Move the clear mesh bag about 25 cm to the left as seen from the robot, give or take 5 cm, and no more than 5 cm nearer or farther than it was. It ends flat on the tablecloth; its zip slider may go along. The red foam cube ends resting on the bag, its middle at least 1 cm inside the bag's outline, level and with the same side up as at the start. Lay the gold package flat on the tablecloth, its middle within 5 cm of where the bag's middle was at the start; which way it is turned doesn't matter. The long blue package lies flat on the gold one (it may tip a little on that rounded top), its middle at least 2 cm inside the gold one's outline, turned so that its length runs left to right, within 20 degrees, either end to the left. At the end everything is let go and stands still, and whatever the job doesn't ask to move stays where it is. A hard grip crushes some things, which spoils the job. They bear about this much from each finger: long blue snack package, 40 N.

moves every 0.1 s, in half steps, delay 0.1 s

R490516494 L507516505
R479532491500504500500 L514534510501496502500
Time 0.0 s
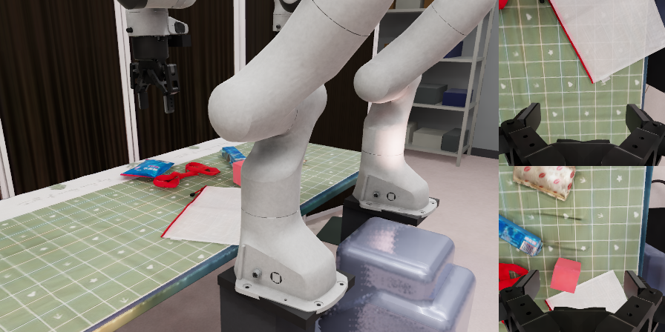C518 R527545580499600499577501436085e618460505 L447547485503600499576498435085e536459410

R457568477499508498500 L532570522501492502500
R437604465499514498500 L549604533501488502500
R416640451497520495500 L568638544500482500500
R406664445495524494500 L577658548500478500500
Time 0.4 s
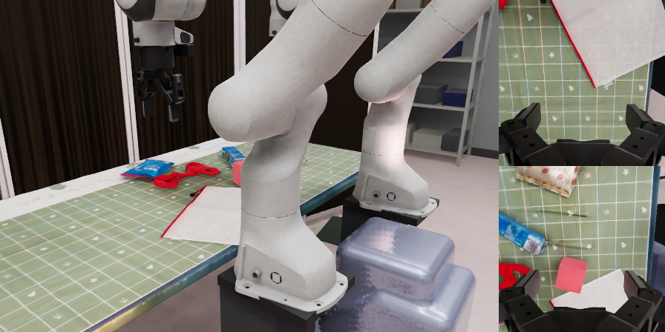C518 R522551578497600502575503434085e615458507 L450554488500600500578500437085e535458411

R401674444495528494500 L580668550499474498500
R399676445493528495500 L580672549499474498500
R408662449493526495500 L578672550498474496500
R414648452491522496500 L576672551497476495500
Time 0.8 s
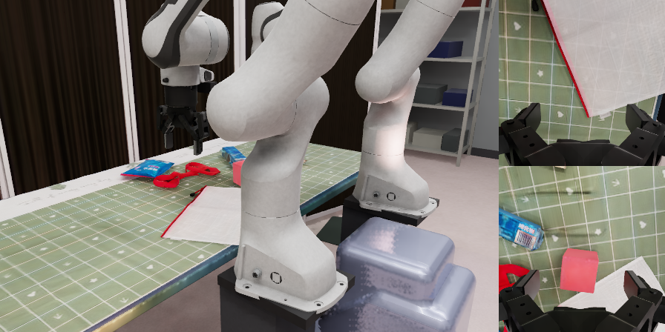C518 R509572571498600504567504426085e600453517 L460576495498600501584503446085e529455418

R431616464492518497500 L569674545496482493500
R441586474492514497500 L562676540496488493500
R460552485495508498500 L544662529498492492500
R474528493496506497500 L531648516498496492500
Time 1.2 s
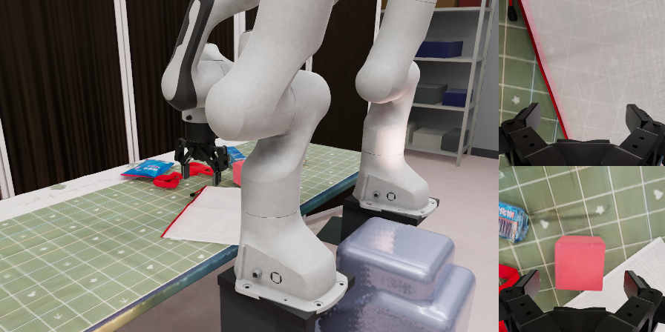C518 R500589566499600501561501421085e583451527 L469598502497600501588504453085e514452436

R483516498 L515614508496496493500
R489510497 L504582507498496492500
R492510497 L495556507499496494500
R494512497 L490540507
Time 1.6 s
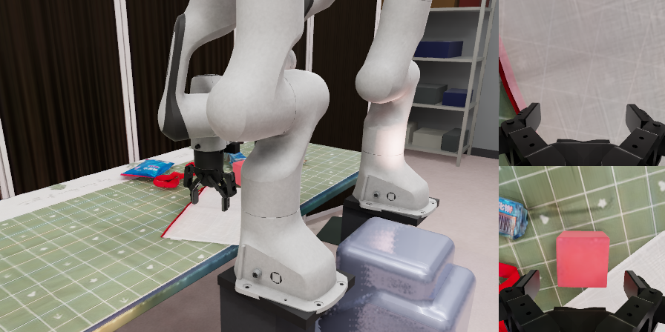C518 R498590566499600500560500420085e580452529 L473613502499600500588501453085e497454453

R494512497 L496532505
R495512498 L501532506
R496508502 L505526506
R497506504 L505522504
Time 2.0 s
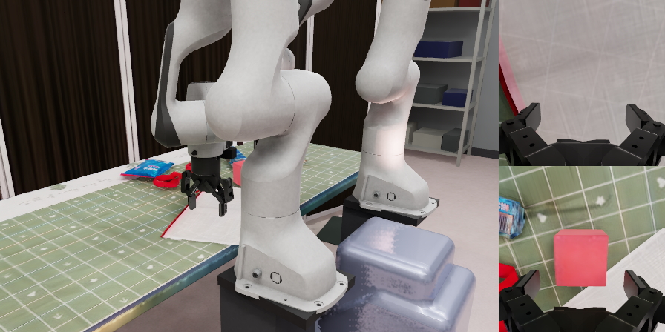C518 R498591565500600500559500419085e578452530 L471617502499600501589501454085e491457457

R500502504 L505518504
R502498504 L502514504
R502496504 L501512502
R502496504 L501512502
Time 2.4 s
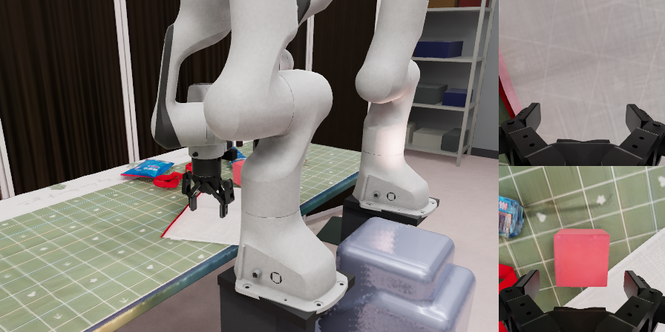C518 R497592565501600499559499419085e577452531 L472618503499600500588501453085e491457459

R503496501 L503512501
R503496501 L503510501
R503496501 L503508501
R503496501 L501506502
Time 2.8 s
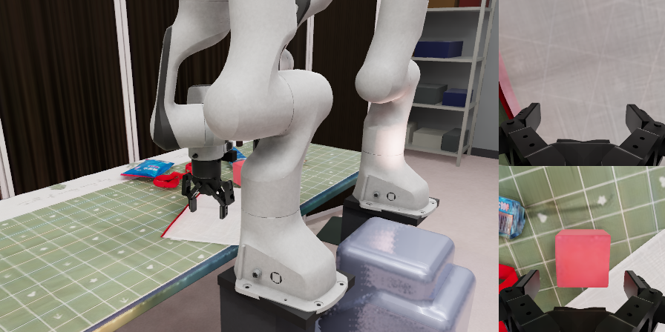C518 R497592565501600499559499419085e577452531 L472619503500600500589500454085e490458460

R502496499 L501506502
R502496499 L501506502
R502496499 L501504502
R502496499 L501504502
R502496499 L501504502
R502496499 L501504502
R502496499 L501504502
R502496499 L501504502
R503498501 L501504502
R504498500 L501504502
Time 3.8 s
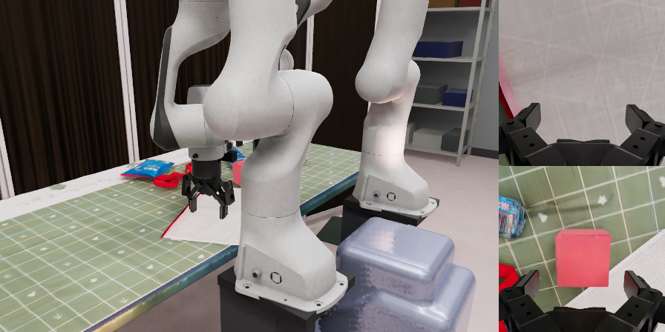C518 R497591565500600500559499419085e577452531 L472619503500600500589500454085e490458460

R504500500 L501504502
R504500500 L501504502
R506502499 L501504502
R506502499 L501504502
R506520499 L491506491499502498500
R505536497 L480508483499506498500
R504560498 L458510463499512498500
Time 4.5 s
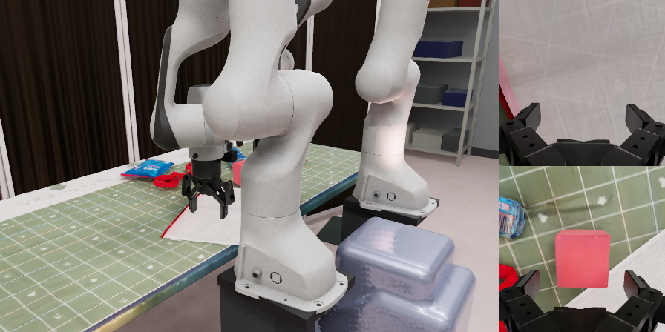C518 R497592565500600500559500419085e577452531 L472619503500600500589500454085e490458460

R501582497 L438512442499518498500
R496596497 L414514418499524498500
R491604496496504500500 L403514404497526499500
R487594498495504498500 L402512395496526497500
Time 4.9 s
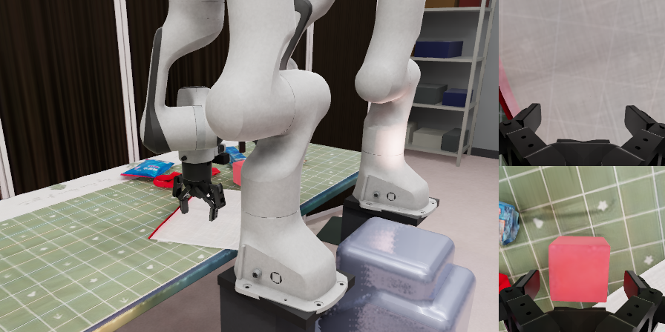C518 R499599565500600502560502420085e574453534 L464620498499600501585501447085e486458458

R486582498495504498500 L406510393496528497500
R487558500495504498500 L412506397498530496500
R482538505496504500500 L413504399498532496500
R480526506 L417502401498532496500
